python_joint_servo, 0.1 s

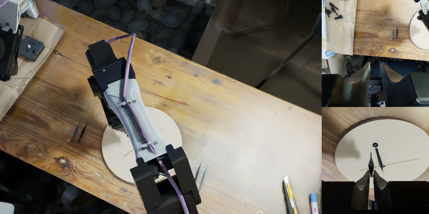R joints 45 135 119 -71 0 5, 308 81 61, 4 3 -100, 64 -77 0, 6. L joints 12 85 111 -88 5 10, 271 280 326, 48 2 -88, 2 -100 -2, 17. Camera 20 -113 1111, 33 12 -94, 35 -94 0
right.servo_j([0.780, 2.361, 2.074, -1.232, 0.001, 0.087])
right.gripper.move(0.006)
left.servo_j([0.212, 1.479, 1.937, -1.529, 0.079, 0.177])
left.gripper.move(0.017)

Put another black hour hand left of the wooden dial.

right.servo_j([0.841, 2.439, 2.191, -1.286, 0.013, 0.418])
right.gripper.move(0.001)
left.gripper.move(0.016)
